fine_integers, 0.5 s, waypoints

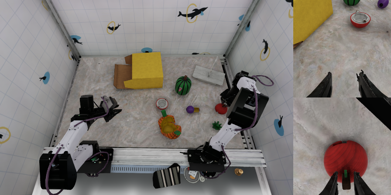R 300 -455 56, 0 0 -100, -79 -62 0, 20. L 233 181 131, 46 -73 -50, -84 -54 1, 32. Camera -165 -14 946, 50 4 -87, 2 -100 -3
30038,-45533,5616,-28211,13761,11,1971,23327,18052,13127,20733,-11294,11965,3193

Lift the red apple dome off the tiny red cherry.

28788,-44821,6541,-28116,13869,918,0,23314,18034,13151,20719,-11293,11958,3188
